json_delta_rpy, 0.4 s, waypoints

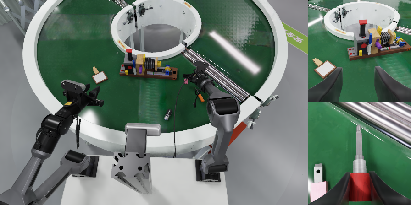R 496 -269 42, 60 -13 -79, -21 -98 1, 24. L 254 224 282, 89 -25 -38, -27 -96 1, 40. Camera -145 -39 921, 47 1 -88, 4 -100 1

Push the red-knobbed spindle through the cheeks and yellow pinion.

{"right": {"position": {"x": -20.0, "y": 8.8, "z": 15.3}, "rotation": {"roll": -3.0, "pitch": 2.6, "yaw": -0.5}, "grip": 0.00}, "left": {"position": {"x": 0.0, "y": 0.0, "z": -0.2}, "grip": 0.41}}
